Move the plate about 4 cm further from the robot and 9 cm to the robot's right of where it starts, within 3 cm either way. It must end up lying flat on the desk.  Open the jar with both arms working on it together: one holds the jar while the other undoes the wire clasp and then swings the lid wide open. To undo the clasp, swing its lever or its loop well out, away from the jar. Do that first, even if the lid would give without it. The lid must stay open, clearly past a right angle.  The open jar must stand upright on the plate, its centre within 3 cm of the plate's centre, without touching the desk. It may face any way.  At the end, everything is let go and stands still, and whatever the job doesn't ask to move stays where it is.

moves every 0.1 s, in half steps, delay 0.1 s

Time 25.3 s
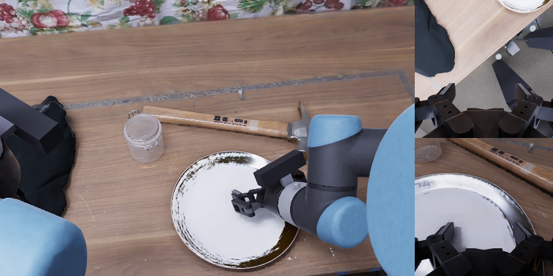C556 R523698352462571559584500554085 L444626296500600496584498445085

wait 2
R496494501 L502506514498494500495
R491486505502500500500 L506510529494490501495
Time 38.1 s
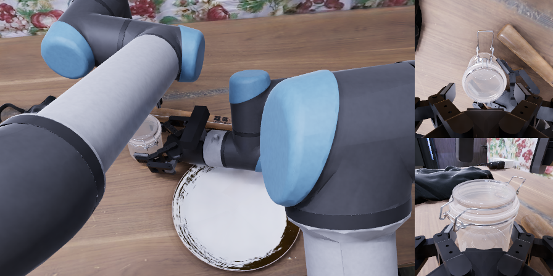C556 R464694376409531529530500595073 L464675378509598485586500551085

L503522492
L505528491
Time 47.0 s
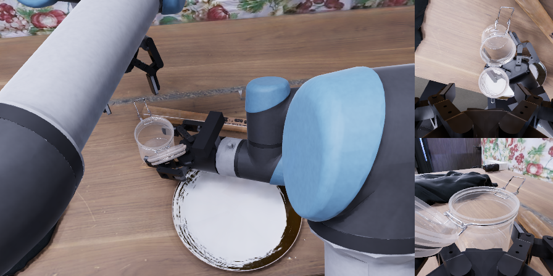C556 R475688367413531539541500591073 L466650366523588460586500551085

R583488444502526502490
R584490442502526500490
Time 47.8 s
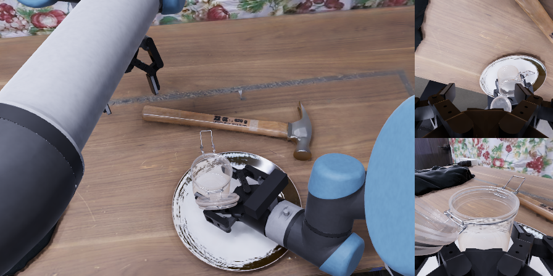C556 R503688347428531562565500576073 L466650366523588460586500551085

R559500458502518500490
R543498472500512500490
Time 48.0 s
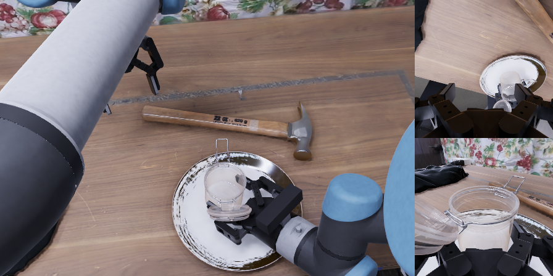C556 R510689341433531568571500570073 L466650366523588460586500551085

R529498482502508500490
R515494494
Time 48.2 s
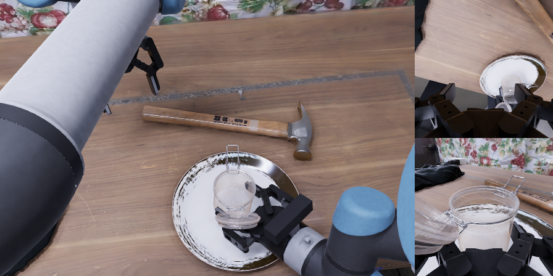C556 R513689339435531570573500568073 L466650366523588460586500551085

R507494497
R500494500
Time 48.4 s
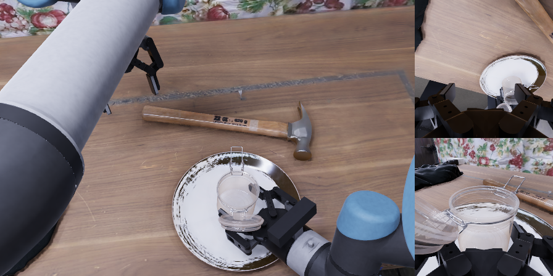C556 R514689339436531570574500568073 L466650366523588460586500551085

R500496502
R500496502
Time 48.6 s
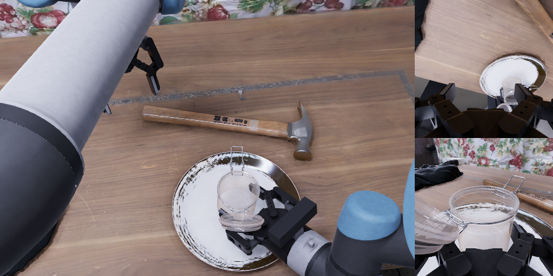C556 R514689339436530570574500568073 L466650366523588460586500551085

R500496502
hold
hold
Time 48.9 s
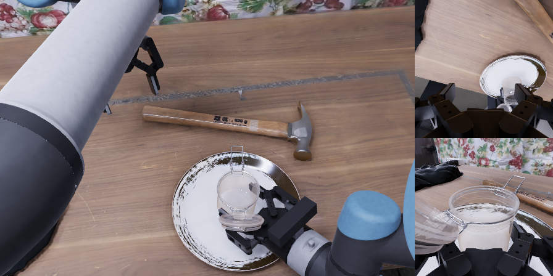C556 R514689339436530570574500568073 L466650366523588460586500551085

hold
R500502500
R500506500
R500514500
R500520500
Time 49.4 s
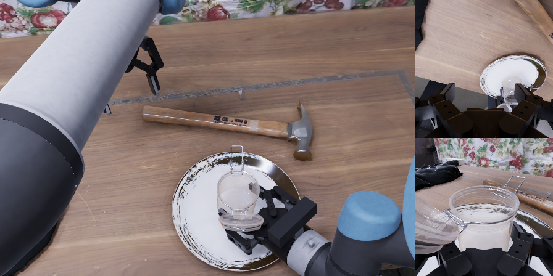C556 R514689339435530570574499568073 L466650366523588460586500551085

R500522498
R500520498
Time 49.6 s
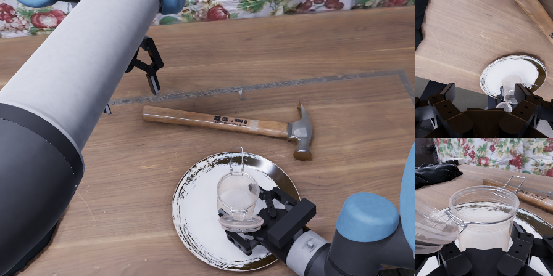C556 R514691339435530570574499568073 L466650366523588460586500551085

R500516498
R500512498
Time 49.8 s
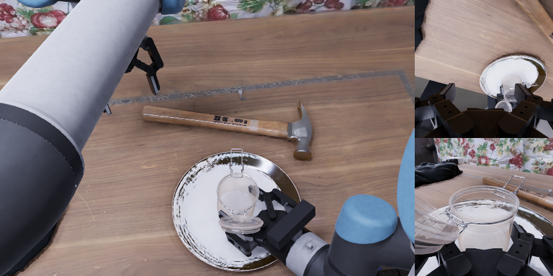C556 R514692339435530570573499568073 L466650366523588460586500551085

R500506498
R500504498
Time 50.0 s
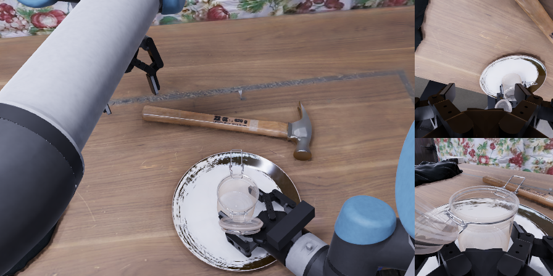C556 R514693339435530570573499568073 L466650366523588460586500551085

R500504498
R500504498
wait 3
R500500500500500500514
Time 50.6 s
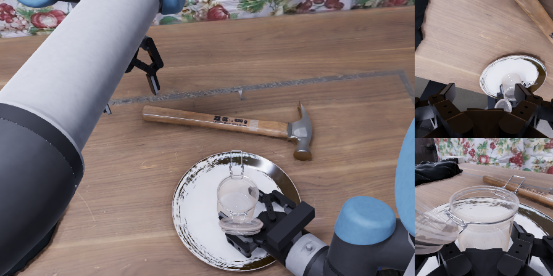C556 R514693339435530570573499568073 L466650366523588460586500551085

R500498500500500500512
R500498498500500500512
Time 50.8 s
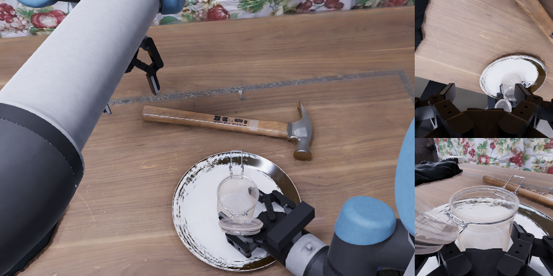C556 R514693339435530570573499568075 L466650366523588460586500551085

R502498498500500500507
R505496495
